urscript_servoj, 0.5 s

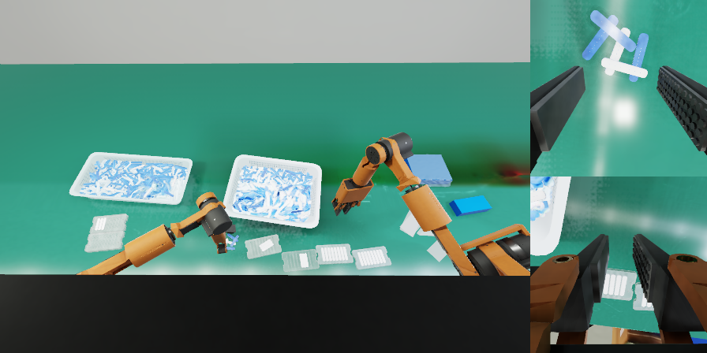R joints 133 -75 -123 -72 33 103 14, 430 -263 134, 0 0 -100, 19 -98 0, 21. L joints -97 -92 147 -83 -5 88 26, 353 154 39, 0 0 -100, -99 -14 0, 60. Torso joints 67. Base. Camera 60 0 944, 53 0 -85, 0 -100 0
servoj([2.3210, -1.3045, -2.1437, -1.2542, 0.5784, 1.7990, 0.2490]) # right
rq_move(182) # right
servoj([-1.6924, -1.6065, 2.5594, -1.4449, -0.0793, 1.5442, 0.4501]) # left
rq_move(43) # left
set_torso([0.067])
set_base([0.000, 0.000, 0.0000])

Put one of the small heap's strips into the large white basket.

rq_move(177) # right
servoj([-1.6878, -1.6171, 2.5522, -1.4182, -0.0704, 1.5234, 0.6006]) # left
rq_move(34) # left
set_base([0.000, 0.000, -0.0004])
